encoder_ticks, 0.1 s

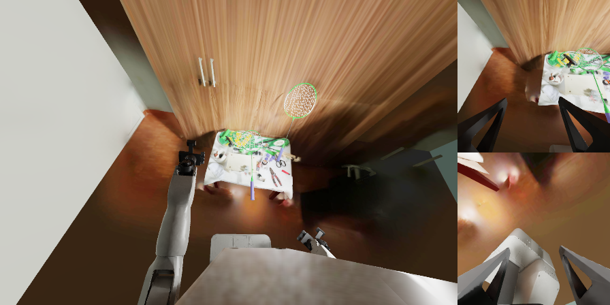R joints 26 -6 -13 66 -42 -29 -17, 143 -407 103, 12 -13 -98, -70 -71 1, 89. L joints -7 9 0 -97 0 41 -1, 585 291 470, 76 9 -64, -1 -99 -15, 89. Torso joints -100. Base. Camera 163 62 1208, 50 3 -86, 1 -100 -3
2349,1977,1898,2798,1567,1717,1851,89,1971,2147,2047,942,2052,2515,2041,89,-100,0,0,2048

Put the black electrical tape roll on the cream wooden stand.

2349,1977,1898,2798,1567,1717,1851,89,1971,2147,2047,942,2052,2515,2041,89,-100,10,-1,2057
